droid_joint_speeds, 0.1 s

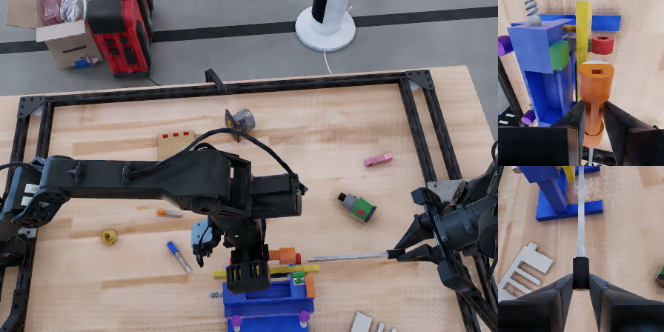R joints 53 28 23 -47 28 -131, -87 -289 125, -14 70 -70, 98 -1 -21, 16. L joints -6 130 129 -74 10 172, -80 -34 172, -20 -25 -95, 98 -1 -20, 16. Camera -271 -10 904, 44 -3 -90, -8 -100 -1

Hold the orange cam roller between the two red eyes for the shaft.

[0.00, 0.00, 0.00, 0.00, 0.00, 0.01, 1.00, 0.02, 0.21, 0.32, -0.31, 0.02, 0.03, 1.00]
